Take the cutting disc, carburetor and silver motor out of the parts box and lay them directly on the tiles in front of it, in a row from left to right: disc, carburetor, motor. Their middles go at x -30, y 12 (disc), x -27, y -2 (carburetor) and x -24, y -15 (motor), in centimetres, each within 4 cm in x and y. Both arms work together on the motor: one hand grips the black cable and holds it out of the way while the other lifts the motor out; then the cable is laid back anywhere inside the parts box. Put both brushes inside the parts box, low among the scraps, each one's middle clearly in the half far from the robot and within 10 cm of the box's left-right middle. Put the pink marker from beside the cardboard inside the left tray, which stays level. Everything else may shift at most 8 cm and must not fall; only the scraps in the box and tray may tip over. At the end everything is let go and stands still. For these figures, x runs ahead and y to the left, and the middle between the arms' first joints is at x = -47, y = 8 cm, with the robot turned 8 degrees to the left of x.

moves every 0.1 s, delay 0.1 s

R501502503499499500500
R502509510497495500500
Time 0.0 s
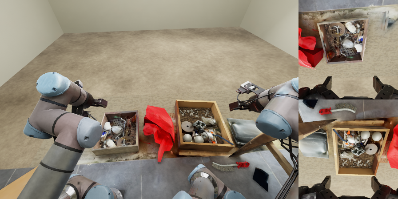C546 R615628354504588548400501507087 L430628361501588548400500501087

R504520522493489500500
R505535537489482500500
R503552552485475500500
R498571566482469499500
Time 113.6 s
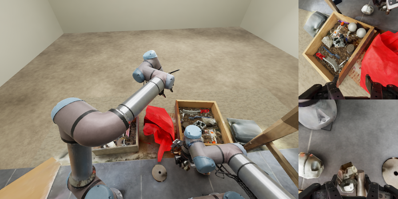C546 R553714311502599483401500486060 L535657412541591492420532449059

R500505491
R500503495
R500502498
R500501499
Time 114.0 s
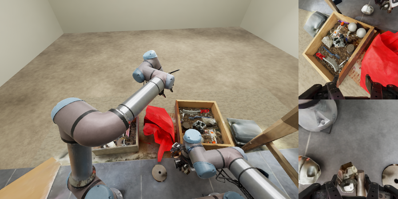C546 R553715308503599483401500483060 L535657412541591492420532449059

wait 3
R500506500
R501512500
R501517500
R501521500
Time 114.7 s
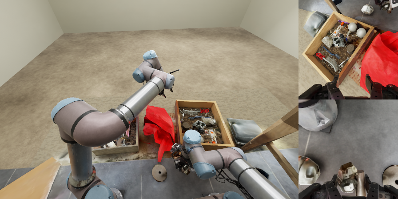C546 R553716307503599483402500483060 L535657412541591492420532449059

R501523500
R501524500
R500524500
R500524500
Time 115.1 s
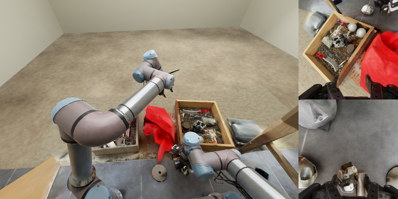C546 R553722307503599483402500483060 L535657412541591492420532449059

R500524500
R500520500
R500514500500501500518
R500509500500501500518
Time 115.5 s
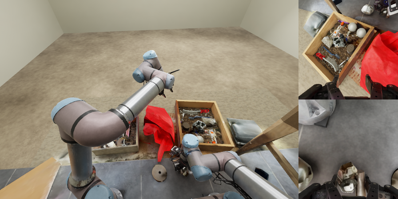C546 R553727307503599483402500483060 L535657412541591492420532449059

R500505500500501500518
R500502500500500500518
R500501500500500500518
R500501500500500500505
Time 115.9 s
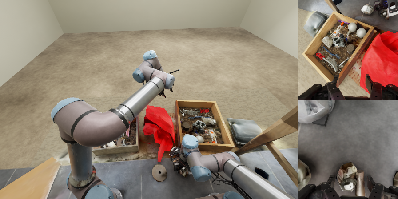C546 R553729307503599483401500483077 L535657412541591492420532449059

hold
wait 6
R500480500
R500460500
R501442507
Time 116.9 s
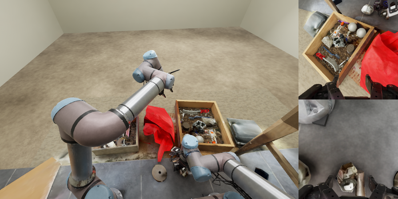C546 R553728307503599483401500483077 L535657412541591492420532449059

R502431513
R503425519500500500506
R504423523500500500506
R504422526500500500510
